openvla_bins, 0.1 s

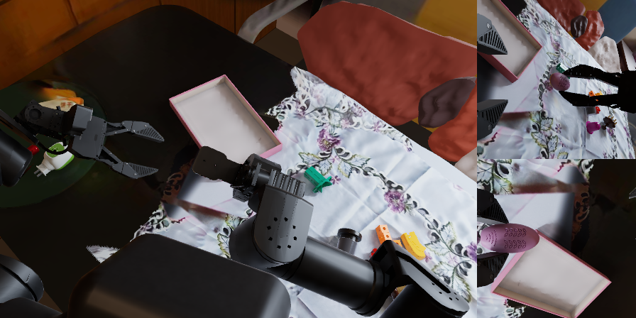R 12 42 874, -16 3 99, 38 -92 9, 39. L -178 -9 866, 83 23 51, -16 97 -17, 61. Camera 876, 0 -55 -83

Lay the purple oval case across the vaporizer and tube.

129 126 127 129 128 128 0 140 129 126 130 130 136 148
